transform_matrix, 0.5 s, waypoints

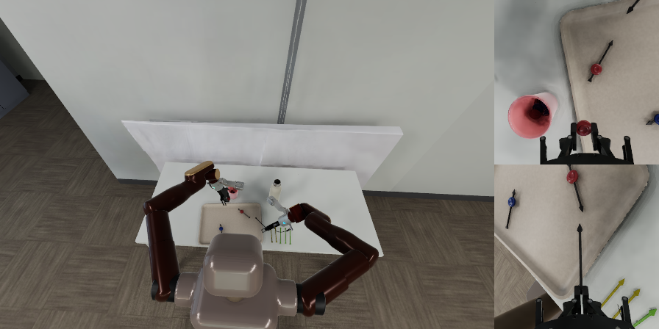R 378 -123 60, 1 54 -84, 59 -69 -43, 3. L 533 118 99, 2 -28 -96, -100 9 -5, 21. Camera -118 -35 1232, 63 4 -77, 7 -100 1
right matrix: 0.806 0.591 0.012 0.378 0.494 -0.685 0.535 -0.123 0.325 -0.425 -0.845 0.060; gripper: 0.003
left matrix: -0.095 -0.995 0.019 0.533 -0.956 0.086 -0.282 0.118 0.279 -0.045 -0.959 0.099; gripper: 0.021

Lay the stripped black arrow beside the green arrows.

right matrix: 0.895 0.415 0.163 0.351 0.295 -0.825 0.482 -0.194 0.335 -0.384 -0.861 0.057; gripper: 0.000
left matrix: 0.135 -0.985 0.105 0.577 -0.922 -0.164 -0.352 0.110 0.364 -0.049 -0.930 0.117; gripper: 0.010
